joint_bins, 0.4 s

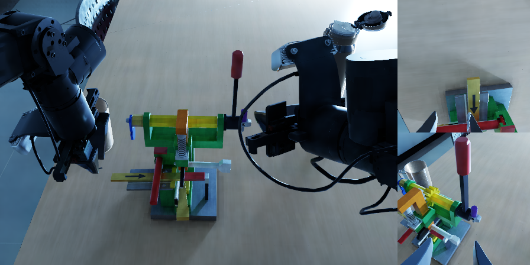R joints 22 73 61 -10 -8 1, 379 -121 256, 78 48 -40, 49 -87 -8, 33. L joints -21 118 113 -75 3 -104, 406 144 130, 13 -12 -98, 99 -9 14, 25. Camera -58 -41 600, 75 3 -65, 5 -100 0

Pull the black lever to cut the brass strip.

157 178 218 55 194 163 101 121 61 48 187 118 156 72
